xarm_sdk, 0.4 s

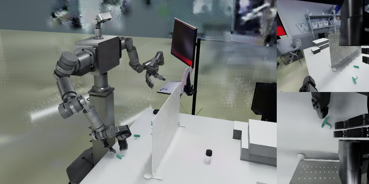R 255 -284 55, 40 -27 -88, -67 -74 -8, 48, tips -108 -44 148, -124 -93 147, -102 -112 149, -51 -80 42, -35 -101 42. L 338 444 340, 92 0 -39, 14 -94 32, 168, tips -105 4 160, -204 187 112, -182 211 113, -47 84 41, -29 104 40. Camera 898 -1679 1015, -32 88 -34, 94 34 0
right.set_servo_cartesian([255.2, -284.0, 55.0, -174.8, -28.5, -44.7])
right.set_gripper_position(251)
right.move_thumb(-107.7, -43.9, 147.6)
right.move_index(-124.2, -93.5, 147.5)
right.move_middle(-101.9, -112.5, 148.6)
right.move_ring(-51.1, -79.7, 42.0)
right.move_little(-34.7, -101.2, 41.7)
left.set_servo_cartesian([337.7, 444.3, 339.8, 140.5, -60.0, 43.8])
left.set_gripper_position(850)
left.move_thumb(-104.9, 4.0, 160.2)
left.move_index(-204.2, 186.6, 112.3)
left.move_middle(-181.7, 211.2, 112.9)
left.move_ring(-46.6, 83.6, 40.8)
left.move_little(-28.8, 103.8, 39.8)

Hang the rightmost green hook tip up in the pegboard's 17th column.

right.set_servo_cartesian([255.3, -285.5, 44.6, -174.9, -28.6, -44.5])
right.set_gripper_position(238)
right.move_thumb(-107.6, -43.2, 148.0)
right.move_ring(-51.2, -79.8, 41.9)
right.move_little(-34.8, -101.3, 41.4)
left.move_thumb(-104.9, 4.3, 160.1)
left.move_index(-204.1, 186.5, 112.4)
left.move_ring(-46.8, 83.7, 40.2)
left.move_little(-29.0, 103.9, 39.2)
